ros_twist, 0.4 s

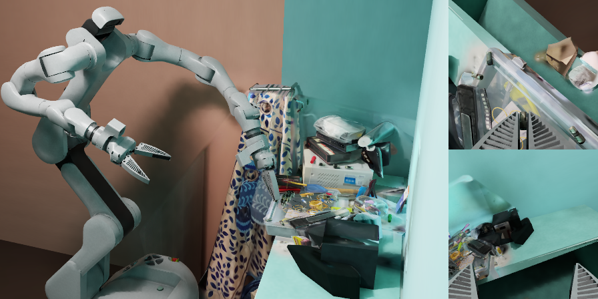R 344 -265 301, 92 1 -38, -10 -96 -28, 119. L 663 60 109, 44 -24 -86, -56 67 -48, 9. Camera 1074 -1599 916, -33 88 -34, 94 35 0

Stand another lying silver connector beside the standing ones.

right_twist: {linear: {x: 0.000, y: 0.000, z: 0.000}, angular: {x: 0.00, y: 0.00, z: 0.00}}
right_gripper: {position: 0.119}
left_twist: {linear: {x: 0.005, y: -0.007, z: -0.013}, angular: {x: 0.65, y: -0.38, z: 0.01}}
left_gripper: {position: 0.006}
